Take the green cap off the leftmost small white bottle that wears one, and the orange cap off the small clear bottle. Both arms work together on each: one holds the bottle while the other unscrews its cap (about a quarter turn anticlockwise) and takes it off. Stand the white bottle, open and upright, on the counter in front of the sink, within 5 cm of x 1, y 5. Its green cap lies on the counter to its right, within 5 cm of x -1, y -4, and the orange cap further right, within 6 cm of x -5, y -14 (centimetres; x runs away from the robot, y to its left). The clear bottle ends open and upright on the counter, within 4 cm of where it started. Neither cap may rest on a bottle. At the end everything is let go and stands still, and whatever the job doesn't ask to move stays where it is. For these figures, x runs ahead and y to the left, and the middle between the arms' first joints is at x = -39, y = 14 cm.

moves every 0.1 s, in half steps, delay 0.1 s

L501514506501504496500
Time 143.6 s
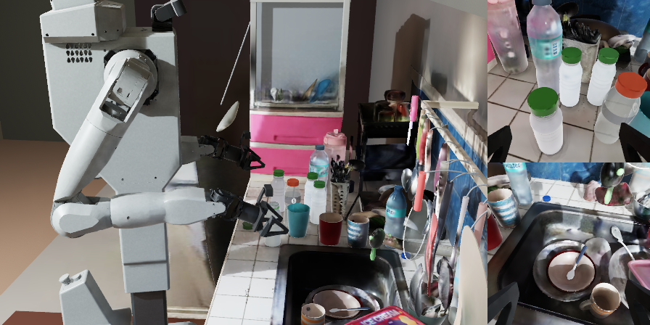C520 R535697630591541511513499401089e377680618 L521690752593535512514497401089e364681726

L501526508501508492500
L501560522502514486500
L501584535503518480500
L496606542503520480500
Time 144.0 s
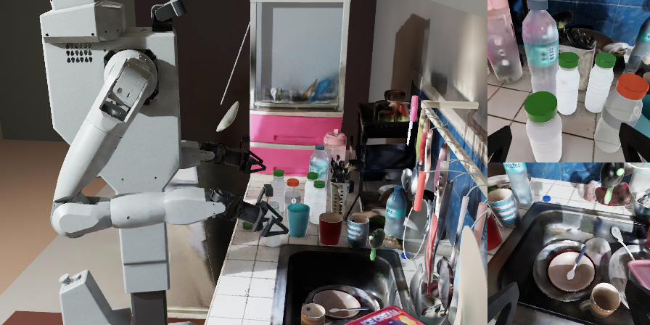C520 R535697630591541511513499401090e377680618 L523695755597525506507496400089e364681730

L496608540503520480500
L501594535504520482500
L507578533504518482500
L507548525502512486500
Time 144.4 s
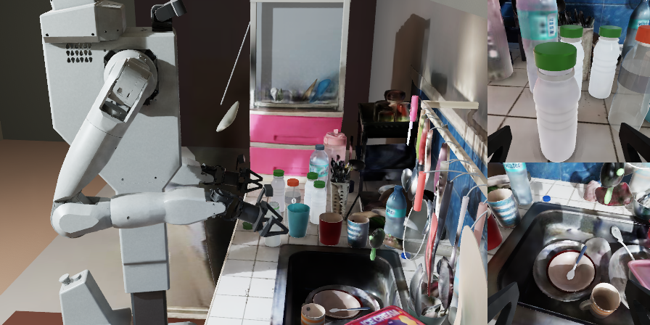C520 R535697630591541511513499401090e377680618 L522716762599511493493498400089e366682739

L505530519501506492500
L501512504501504496500
hold
hold
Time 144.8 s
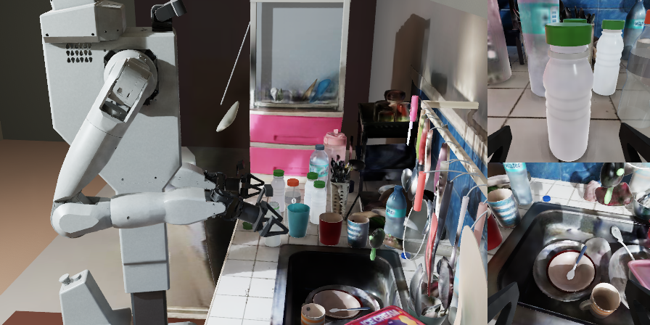C520 R535697630591541511513499401090e377680618 L523721765599506489489500401089e369683743

L499500496
hold
hold
hold
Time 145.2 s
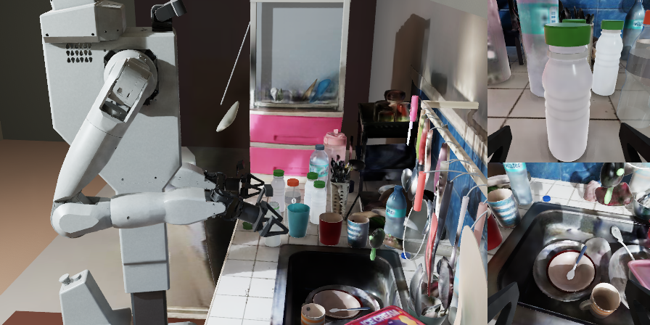C520 R535697630591541511513499401090e377680618 L523721765599506489489499401089e370683743

L517506496
L533510495
L560514490
L577516486500502498500
L572514490
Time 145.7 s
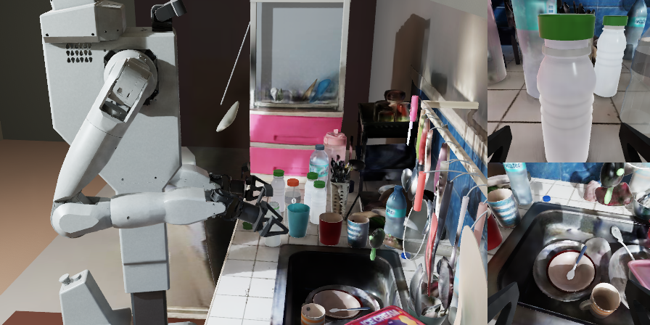C520 R535697630591541511513499401090e377680618 L530724764599506488488499401089e376685744

L560510492
L539506495
L523508497
L510506497502500500460
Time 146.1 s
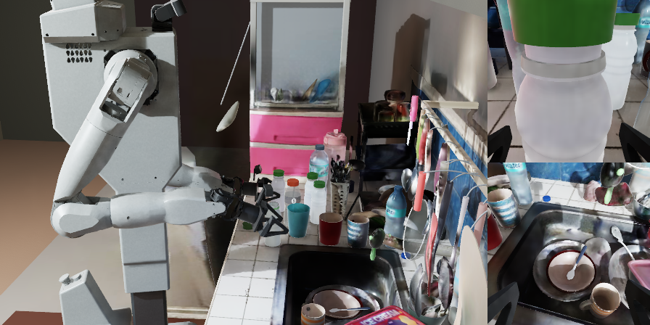C520 R535697630591541511513499401090e377680618 L541725763599505487487499401089e387688744

L504504499502500500460
L500502498502500500470
L502500500500498500489
L502500500500498500490
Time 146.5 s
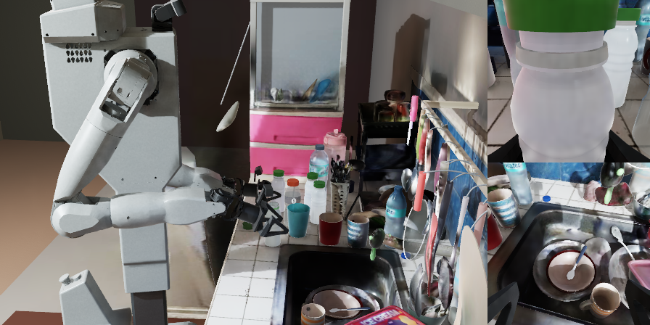C520 R535697630591541511513499401090e377680618 L541726763599505487487500401054e387688744

L500500498500500500490
L500500498500500500490
hold
R497496508494492503491 L495482489
R492492513489484507491 L491464481500502500490
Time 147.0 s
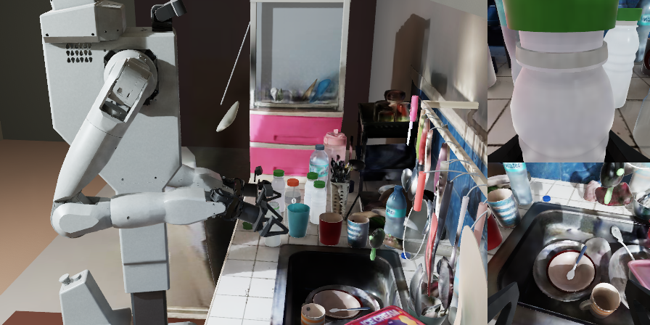C520 R534697630590541511513498401087e377680616 L541726763599505488488500401054e387688743

R486480526476466511500 L473454446500510498490
R481472536466454513500 L455466421500516500490
R476468543459444517500e562482329 L437488398500524502490
R473464547455438520500e593474311 L432502392500526502490
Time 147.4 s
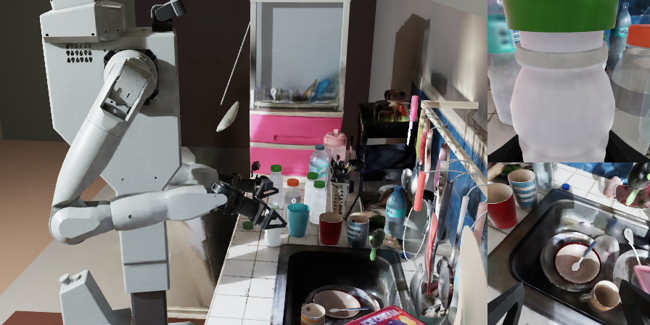C520 R532695636584550523532488406080e380679603 L537718751598504480480500402054e380687742

R470460552450430523500e626462291 L432502392500526502490
R466458558444422526500e665446277 L434498392500528500490
R461454559438414528500e704428268 L436494394502528498490
R455452562431408531500e686476367 L438498394502526500490
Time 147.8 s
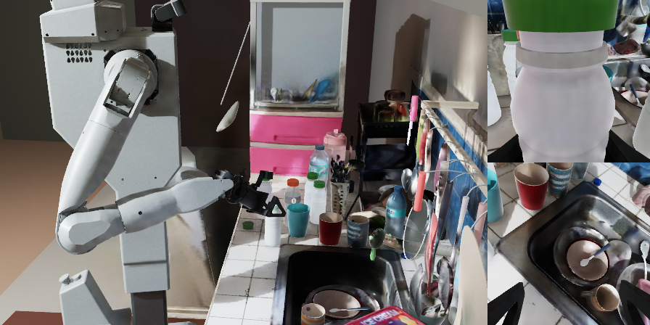C520 R529691643573560534556478420080e391677584 L524718727592505462462499408054e370684741

R449454563425402534500e699486403 L442498393500526500490
R451452560423404534500e719482420 L445498389500528500490
R452462556425408532500e731472425 L455498387500528500490
R453472550425412532500e740460431 L465498386500526500490
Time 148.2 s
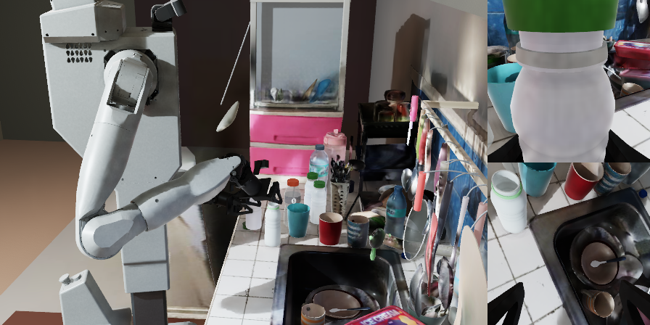C520 R524688653551575542583470452080e409676572 L513718703583505444444500417054e365682740

R456486540423414530500e745450439 L486504387500526500490
R459498537423414530500e749442452 L506506388500526500490
R457518536419408533500e755438469 L529508405500516498490
R459534531412402534500e760432488 L538506416500510498490
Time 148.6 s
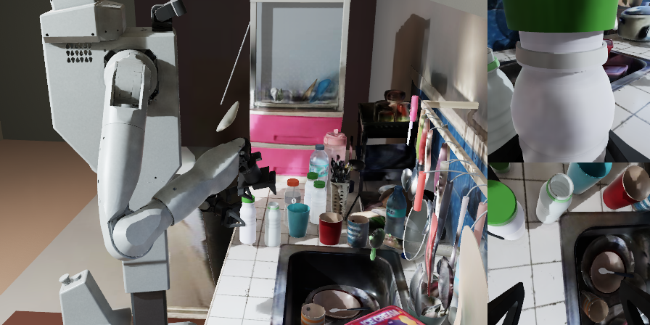C520 R519686662533586540594472483080e428674568 L509720680571506430430500429054e369683738

R464548525408398534500e765422499 L527522437
R467556518406394533500e783396499 L518534458
R473556506409402530500e775382494 L511534481
R479554493414410526500e763376496 L505526493
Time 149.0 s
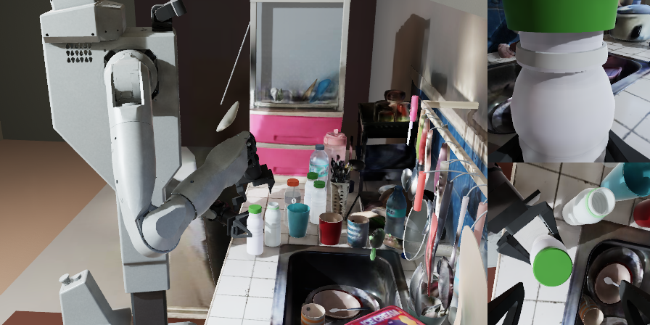C520 R514689670517593534597478511080e445672568 L515724667568505427427500432054e377686732

R487548480420422521500e731384494 L502512498
R494542469427434518500e701392494
R501534462436446513500e671404494
R508526459444456510500e640416493
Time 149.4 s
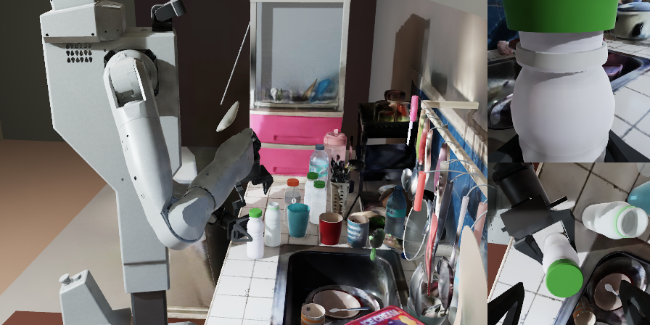C520 R511693673506597522594487533080e460666568 L515726667568505427427500431054e378687731

R512518459454466508500e612428493
R515512464465476503500e583444496
R518504470476486501500e557458496
R519496482488494498500e531476496
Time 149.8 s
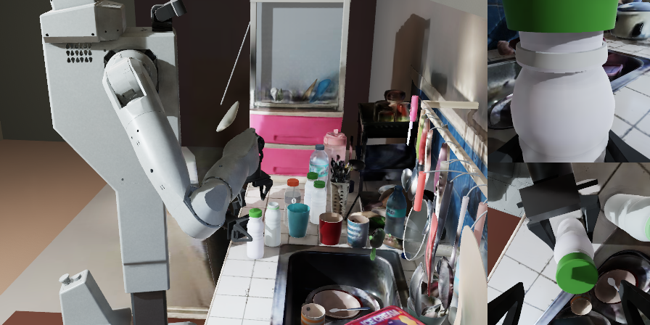C520 R510696670499600504588499548080e472659568 L515726667569505427427500431054e378687731

R515494494
R504498499
hold
hold
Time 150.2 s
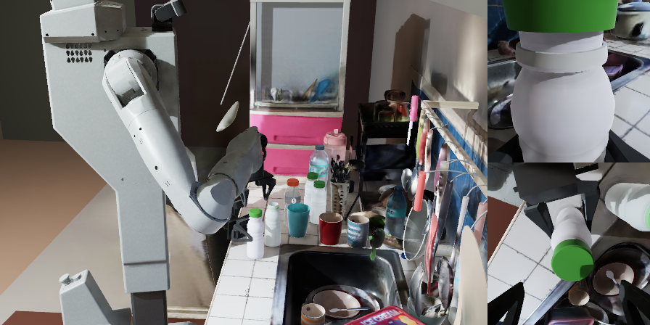C520 R512695669500600501587499549080e476657567 L515726667569505427427500431054e378687731

hold
R500518500498500500484
R502534502498500500484
R499546506500500502494
R497548506e506496499
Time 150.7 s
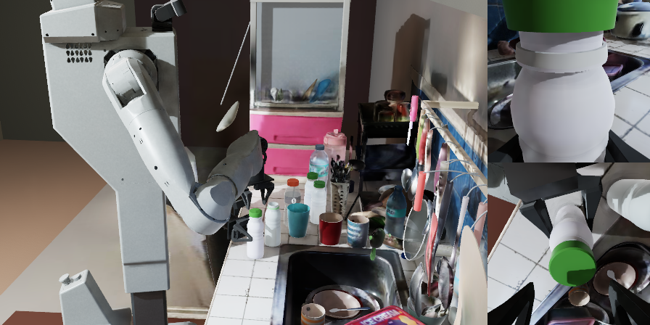C520 R513699668501600500587499549063e475657567 L515726667569505427427500431054e378687731

R495534507e514488498
R502516500
R516500498501502496469
R506502501500502498469
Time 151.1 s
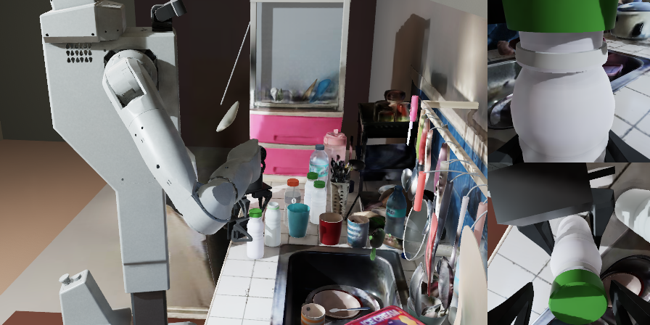C520 R511706670499600500586501551057e476657567 L515726667569505427427500431054e378687731

R502502500500500500483e512488498
R500500500500500500490e512488498
R500500498500470502490
R500500500500440502490
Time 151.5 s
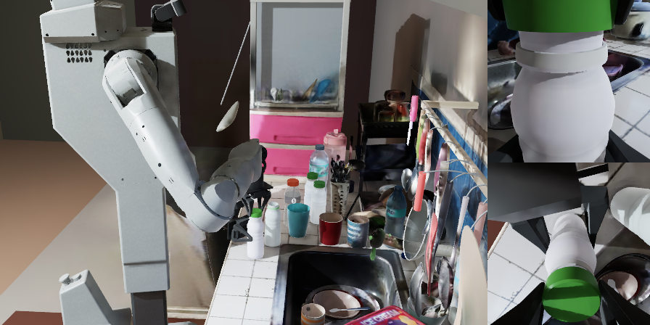C520 R512706670500600501584500554044e478655567 L515726667569505427427500431054e378687731

R502498500500410500490
R502498498500390500490e549444485
R502498498500376500490e555436485
R502496498500362500490e552436487
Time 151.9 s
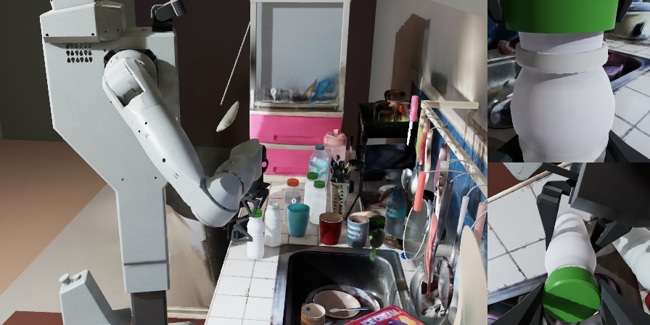C520 R512706670500600500541500591044e482650566 L515726667569505427427500431054e378687731

R506494499502354500490e548440491
R504494501502342502490e547438493
R504484503502380502490e543442494
R502476500500416502490e539446495
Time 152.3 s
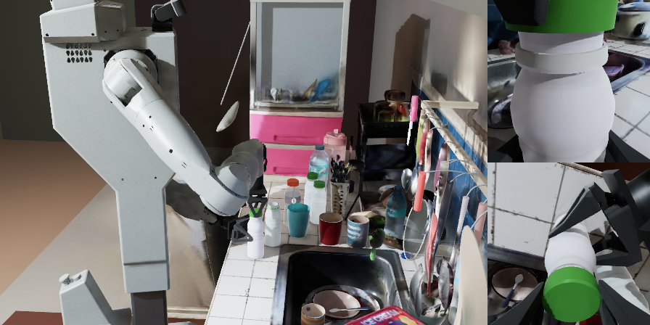C520 R512706669500600500477500597044e488643564 L515726667569505428428500431054e378687731

R502458498500454502490e535448495
R508442499500490500490
R504458503
R502484500
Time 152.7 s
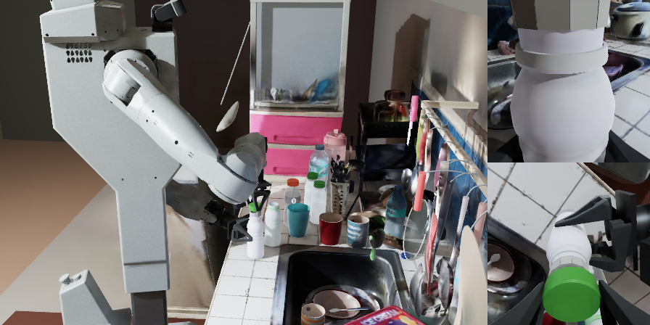C520 R512699670499600500450500586044e493635563 L515726667569505427427500431054e378687731

hold
R496502499
hold
hold
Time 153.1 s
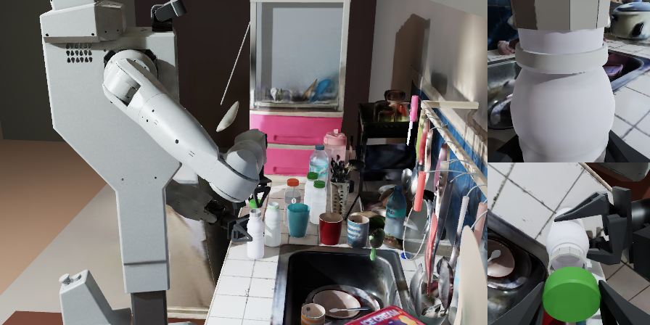C520 R512698670500600500450500586044e494634563 L515726667569505427427500431054e378687731

hold
hold
R502498482500504500490 L500500502500500500534
R507494465500508500490 L500500500500500500534
R515496423500518500490 L500498500498500498524
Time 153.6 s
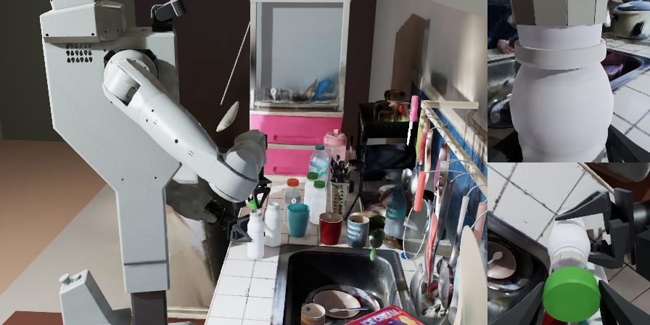C520 R512698668500600500451500587044e493633561 L515727667569506427427500431073e378687731

R519498396500526500490 L500496502498500498505
R522524386498530500490e437458418 L490496511
R518552389498530500490e437470433 L483494518
R511586421498528500490 L467488546
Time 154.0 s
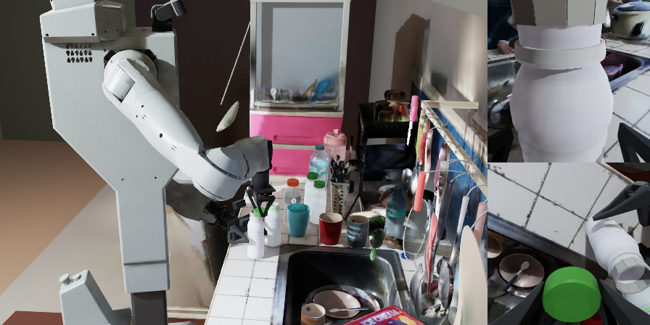C520 R517701647500600501469500595044e483628548 L514726668569505427427500431087e376686733

R503608448500528502490 L454490572
R493622481499528504490 L459488605502502500500
R491622495500526502490 L471486621502506500500
R493612507502518500490 L507484626500508500500
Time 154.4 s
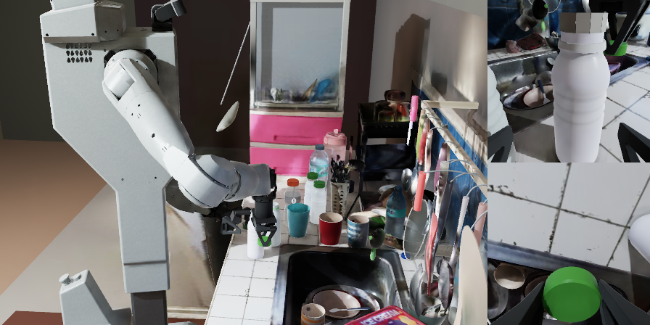C520 R519720640501600500488500599044e477631545 L507724683568505427427499432087e371684741

R491604507502512502490e486558530 L537484624502508498500
R495586503e486550526 L563484616503508496500
R492574503 L573484613502508498500
R491548505 L575488612500508498500
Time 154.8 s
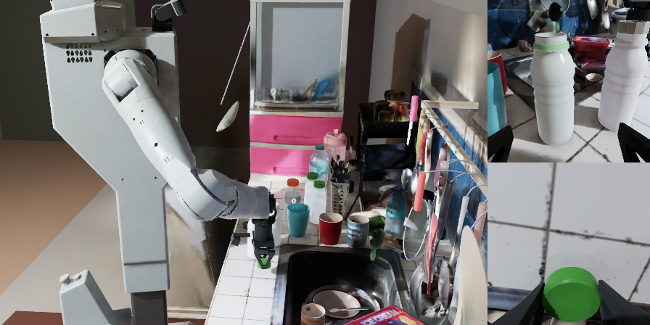C520 R518740640500600500496500600044e475640550 L513722707563505423423499437087e377683757

R499528506 L575486612500508498500
R503512505500498498521 L577488612502508498500
R501504504500498500521 L579486616502508498500
R502500502500500500515 L579486602500508498500
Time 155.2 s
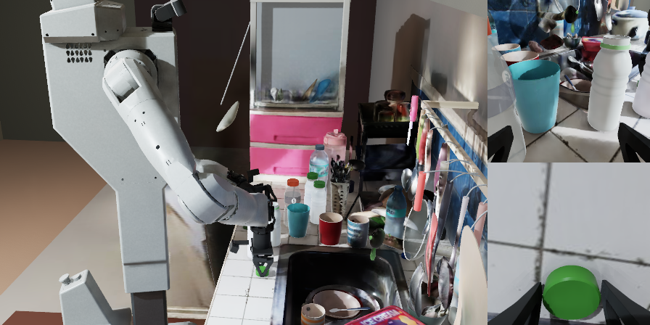C520 R517745640500600500495500600056e475643552 L527720728558505419419498442087e392684767

L577486585500506498500
L560488547
L544490516
L519494497
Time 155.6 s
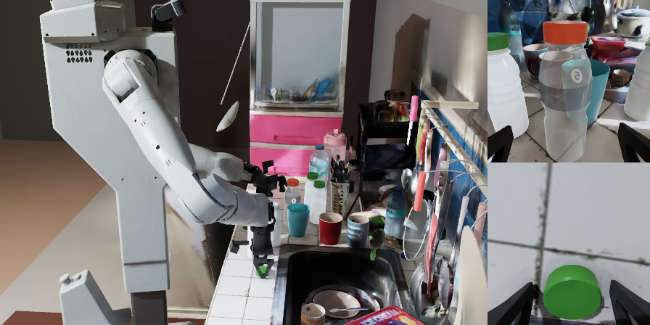C520 R517745640500600500495500600064e475643552 L541718744556505417417500444087e407683774

L501504492
L497504494
L498502498
hold
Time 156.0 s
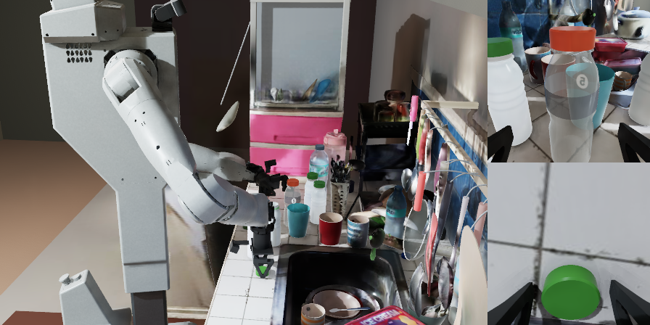C520 R517745641500600500495500600064e475643552 L542717743556505417417500444087e410683773

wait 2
R500486500 L504514484500502500500
R500472500 L510526473
R500436498 L521538450
R505402497 L535538436500502498500
R509376491 L540526443
